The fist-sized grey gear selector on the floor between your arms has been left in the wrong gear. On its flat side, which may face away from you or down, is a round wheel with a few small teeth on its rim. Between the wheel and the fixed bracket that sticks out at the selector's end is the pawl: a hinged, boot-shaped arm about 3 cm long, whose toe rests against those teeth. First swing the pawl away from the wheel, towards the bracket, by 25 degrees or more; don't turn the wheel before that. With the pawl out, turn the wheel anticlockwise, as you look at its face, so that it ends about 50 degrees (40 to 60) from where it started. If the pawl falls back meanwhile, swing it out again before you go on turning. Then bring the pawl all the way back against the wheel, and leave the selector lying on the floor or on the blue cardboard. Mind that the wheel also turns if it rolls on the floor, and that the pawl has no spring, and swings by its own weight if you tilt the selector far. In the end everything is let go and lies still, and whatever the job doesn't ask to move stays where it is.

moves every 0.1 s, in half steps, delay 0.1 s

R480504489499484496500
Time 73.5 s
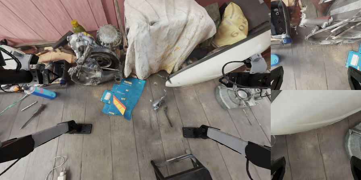C571 R619605302496588547600502505098 L385605307499587550600502499098

R459506475498468491500
R443506466497456487500
R440500461500450484500
R443502466503448482500
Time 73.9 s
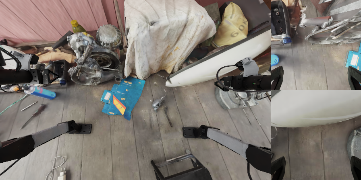C571 R611608298491590543597499523098 L385605307499587550600502499098

R445506467503448482500
R446510469500448484500
R449510472502448484500
R451512475500448484500
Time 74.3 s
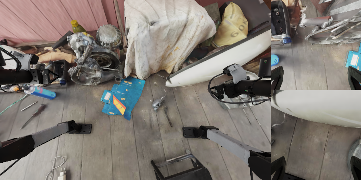C571 R602610294486590540589494545098 L385605307499587550600502499098

R450514476500448484500
R450514478500446484500
R452516479500448485500
R451516481500448485500
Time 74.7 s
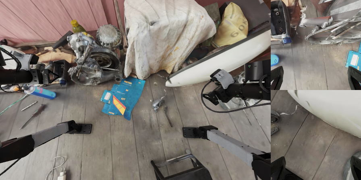C571 R592614289481593533570489571098 L385605307499587550600502499098

R453516483498448485500
R452518485498448485500
R452522487496448484500
R451528489494448484500
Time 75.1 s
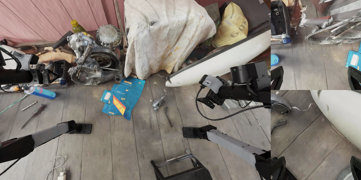C571 R584616286479594527550487586098 L385605307499587549600502499098

R450530493496448484500
R448532494495448486500
R447532496497448487500
R445532498497448487500
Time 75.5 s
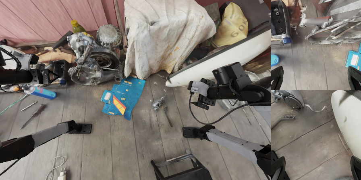C571 R574622284480597516521489597098 L385605307499587549600502499098

R445534498498448485500
R442536499496446484500
R442540501496446484500
R439542504495448486500
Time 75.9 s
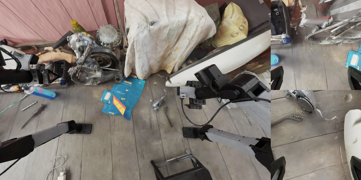C571 R566628282483598508497492600098 L385605307499587549600502499098

R436540508497448487500
R433540509495448486500
R430538514497446487500
R425534519499448489495
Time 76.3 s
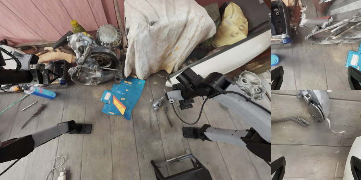C571 R556639282493600495467502594098 L385605307499587549600502499098

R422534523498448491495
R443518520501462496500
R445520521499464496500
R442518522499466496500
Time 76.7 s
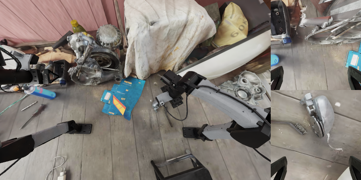C571 R547646283500600490448508585094 L385605307499587549600502499098

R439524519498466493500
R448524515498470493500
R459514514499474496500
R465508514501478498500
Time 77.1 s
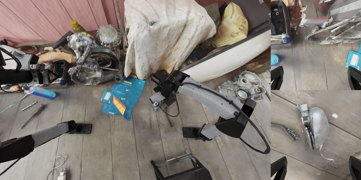C571 R540652285506599487437514577094 L385605307499587549600502499098

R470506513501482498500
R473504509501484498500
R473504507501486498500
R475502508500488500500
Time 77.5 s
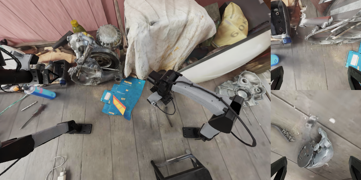C571 R537654286509599486433516572094 L385605307499587549600502499098

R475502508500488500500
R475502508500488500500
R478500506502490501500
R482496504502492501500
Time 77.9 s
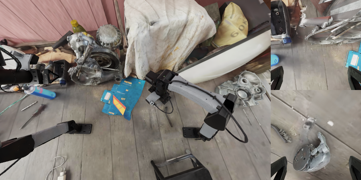C571 R535656287511598485430518569094 L385605307499587549600502499098

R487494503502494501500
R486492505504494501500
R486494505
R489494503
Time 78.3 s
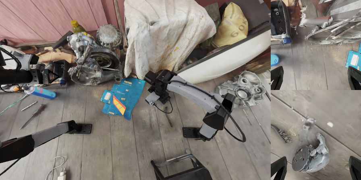C571 R535656287511598485429518568094 L385605307499587549600502499098

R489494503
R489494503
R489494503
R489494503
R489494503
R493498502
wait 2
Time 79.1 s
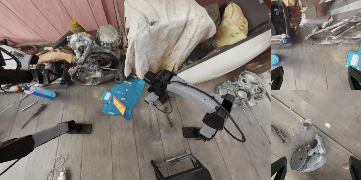C571 R534655287511599487428517568094 L385605307499587549600502499098

hold
R507502504502516501500
R517504507506532502500
R527506507508544502500
R538502504510554503500
R544490507513558506494
R543484509515560506494
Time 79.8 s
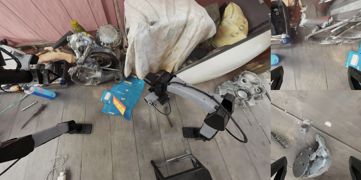C571 R536659288508599488443514581091 L385605307499587549600502499098

R543486509513562506495
R543492509514562504500
R544494507514562504500
R544492507513562506500
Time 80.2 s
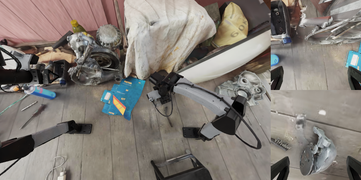C571 R540659290504600493465508594086 L385605307499587549600502499098

R544492507513562506500
R545492510513562506500
R543496509514562504494
R544498507514562504494
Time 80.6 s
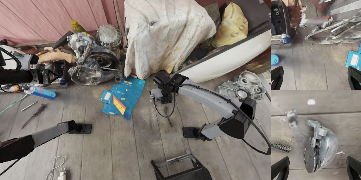C571 R544660292501600498491502600084 L385605307499587549600502499098

R538514506511550505500
R532530504509538505500
R527550501504524501500
R525556498502516501500
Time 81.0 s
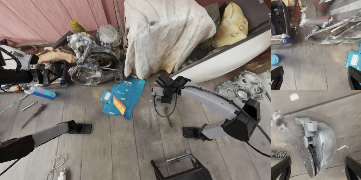C571 R547665294500600503509497600081 L385605307499587549600502499098

R523542498500512500500
R523542492492510500495
R519544491487510501495
R518546488484508500500
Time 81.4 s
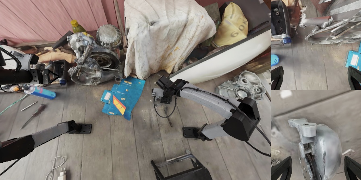C571 R548670295499600503511497599076 L385605307499587549600502499098

R512538478470506504500
R505528472463506509500
R499516479468504510500
R486502482469504515495
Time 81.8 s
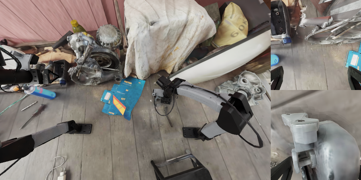C571 R550676293501600491514509599076 L385605307499587549600502499098

R482494481465502515495
R481494478465502515500
R478494480460502518500
R477492477455504521500
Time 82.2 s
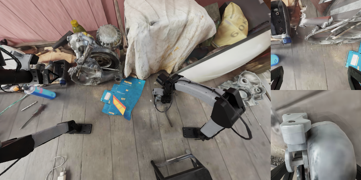C571 R550675291499596473515527595072 L385605307499587549600502499098

R478494482466504520500
R480496489479504517500
R484498490488502513500
R486500490491502512500
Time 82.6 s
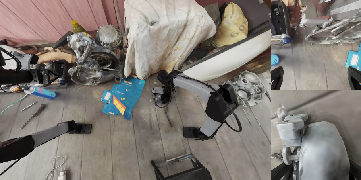C571 R549674290495592462514538591072 L385605307499587549600502499098

R488500491491502510500
R490500491492502508500
R492500492492504508500
R492500492492504506500
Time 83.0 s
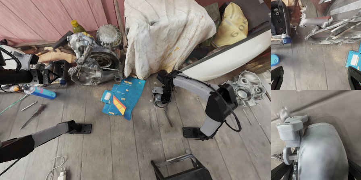C571 R548674290494592461513539591072 L385605307499587549600502499098

R492500492492504506500
R492500492494504507500
R492500492494504509500
R492500492494504507500
R492500492494504507500
R492500492494504507500
R492500492494504507500
R492498490489498511500
R495498488488492513500
R497498489489492511494
R498500491492494508494
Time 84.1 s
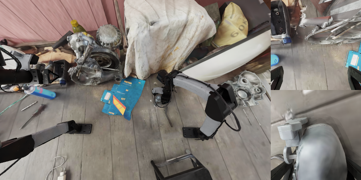C571 R547674289491590458509542590069 L385605307499587549600502499098

R500500494495498505500
hold
hold
hold
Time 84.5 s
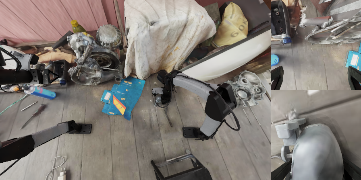C571 R547674288490590457507544590066 L385605307499587549600502499098

R503500497496500501492
R503500497498500501492
R502498499498500499484
R502498499498500499484
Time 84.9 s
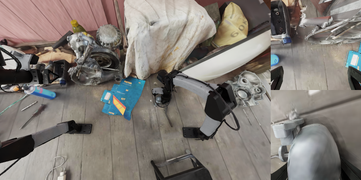C571 R547674288490589456507544589061 L385605307499587549600502499098

R502498499498500499492
R502498499498500499492
R502498499498502499492
hold
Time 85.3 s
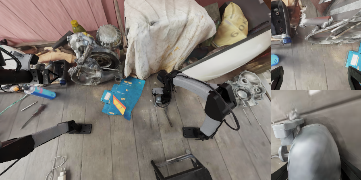C571 R547674288490589456506545589061 L385605307499587549600502499098

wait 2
R495470495509502498490
R489444493519502497490
R484440492528488495490
R478436490535474493490
R476442489536466491490
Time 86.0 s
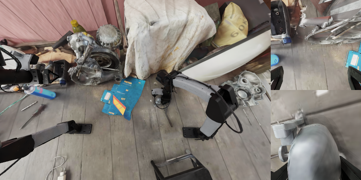C571 R545670285495592460503540592061 L385605307499587549600502499098

R478450496538462489490
R476448506541458492490
R475444510543456493490
R474440512545456495490
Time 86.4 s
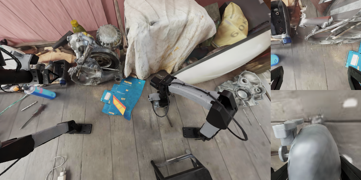C571 R542669280510595470486531594061 L385605307499587549600502499098

R474438512545456495490
R477438510545454495490
R474438512547454496490
R474436512546454498490
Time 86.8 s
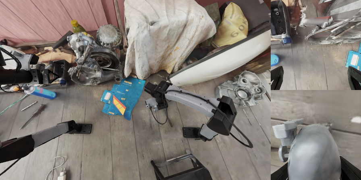C571 R539667276520597486466520592061 L385605307499587549600502499098

R472436513548456498490
R471436515550456499490
R471436515550456499490
R473436516550456499490
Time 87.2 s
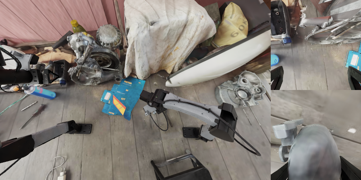C571 R535664273525597505446509584061 L385605307499587549600502499098

R476438514551456497490
R478438513552458497490
R481440509553458495490
R481440509555460496490
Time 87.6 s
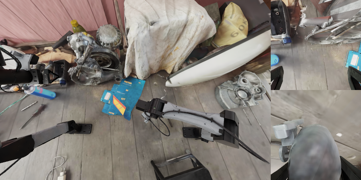C571 R531662271524594523431500572061 L385605307499587549600502499098

R480436511557460496490
R480434513556462498490
R480430513558462499490
R478428513560464499490
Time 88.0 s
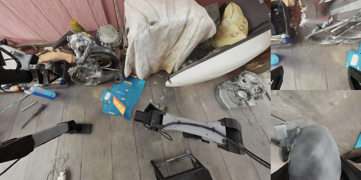C571 R527660268519587546416491553061 L385605307499587549600502499098

R477426510563464498490
R475422510564466500490
R475420510566468501490
R478416511565472503490
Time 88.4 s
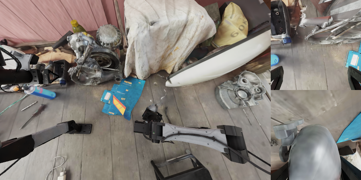C571 R523659265511576564407485533061 L385605307499587549600502499098

R480416511563478504490
R484416512559482505490
R492420516550488507490
R494424515546492506490
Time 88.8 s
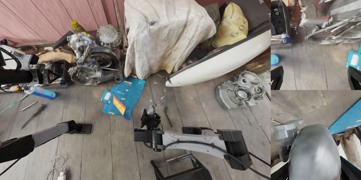C571 R519657264504564576404482519061 L385605307499587549600502499098

R494426513545492508490
R489428510547492510490
R488430507547490508490
R492430508546492506490
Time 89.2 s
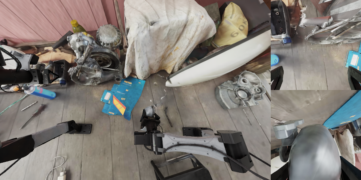C571 R518655263499557582403480513061 L385605307499587549600502499098

R497434510540496504490
R501438513534498505490
R501444513531500508490
R501446511529500508490
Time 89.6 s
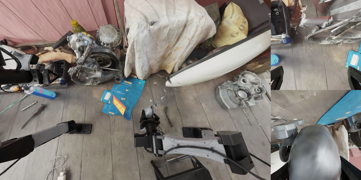C571 R517654263498553585403480510061 L385605307499587549600502499098

R501448511529500508490
R501448511527500507490
R501448511527500507490
R501448511527500507490
R501450511527500507490
R501450511527500507490
R501448511527500507490
R501450511527500507490
R501448511527500509490
R501448511527500509490
R500500500500500500490
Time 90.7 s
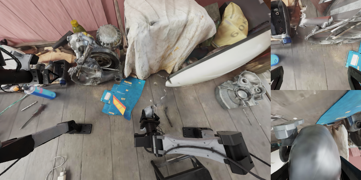C571 R517654264498552585403480510061 L385605307499587549600502499098

hold
R499494502
R498478508511500505490
R497466512517500507490
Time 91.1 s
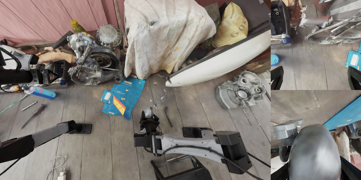C571 R517658262499558581402483511061 L385605307499587549600502499098

R499464512517502507490
R501464513517502505490
R488462507511502520490
R475458500506500533490
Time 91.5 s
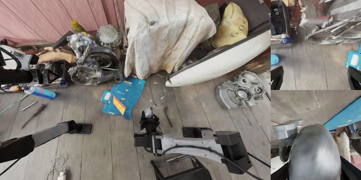C571 R517658262499559581402483511061 L385605307499587549600502499098

R469454494499500543490
R472450488496500547490
R474444487493500550490
R473442485492500552490
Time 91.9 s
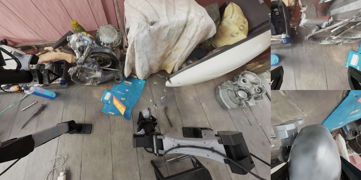C571 R510658259486563576407466512061 L385605307499587549600502499098

R474446483490500553490
R472448480488500553490
R470448480486498554490
R468446479485498556490
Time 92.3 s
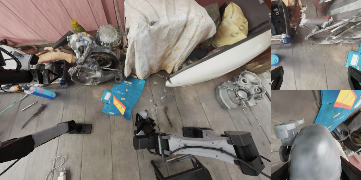C571 R505656256472566570415449514061 L385605307499587549600502499098

R471448478484496554490
R473454476482494551490
R474458474480494551490
R474458474480492551490
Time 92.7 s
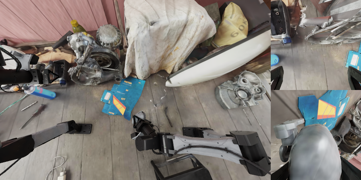C571 R498655252451564559430431517061 L385605307499587549600502499098

R474458474478492552490
R472456474478490552490
R473456476478490552490
R473458476478488550490
